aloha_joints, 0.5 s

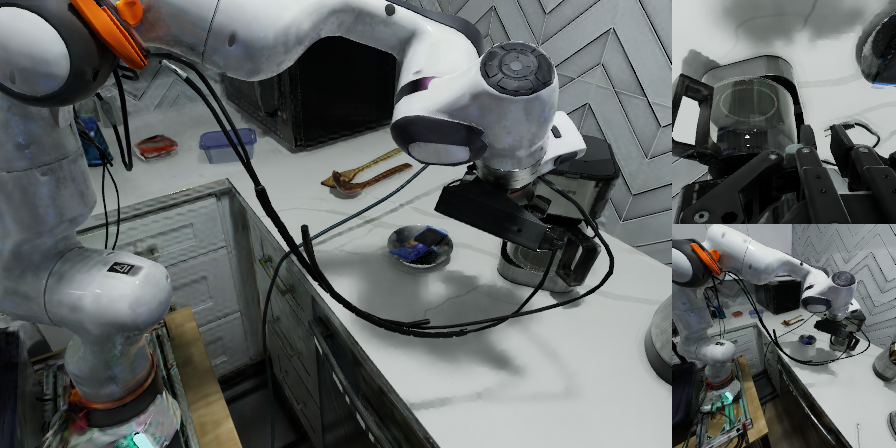R joints 51 3 -72 -115 41 131 -70, 625 -144 184, 45 29 -84, -44 90 8, 19. Camera 112 -554 602, 37 73 -58, 88 -47 -2
[0.883, 0.052, -1.257, -2.015, 0.716, 2.291, -1.225, 0.21]

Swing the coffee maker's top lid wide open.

[0.441, 0.365, -1.047, -1.732, 1.227, 2.035, -1.632, 0.00]
